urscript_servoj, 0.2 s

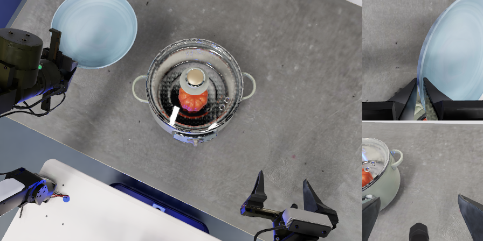R joints 22 43 44 -30 4 9, 271 -209 233, 82 24 -53, 22 -97 -10, 88. L joints -4 68 67 -53 -3 -93, 311 291 213, 56 1 -83, 83 1 56, 5. Camera 211 -13 805, 15 7 -99, 42 -91 0
servoj([0.3820, 0.7502, 0.7650, -0.5217, 0.0751, 0.1588]) # right
rq_move(0) # right
servoj([-0.0658, 1.1938, 1.1703, -0.9230, -0.0440, -1.6270]) # left
rq_move(240) # left

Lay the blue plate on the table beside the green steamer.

servoj([0.5364, 0.9828, 0.8891, -0.4562, 0.0813, 0.1218]) # right
rq_move(15) # right
servoj([0.0345, 1.1732, 0.9161, -0.6714, -0.0034, -1.5832]) # left
rq_move(255) # left
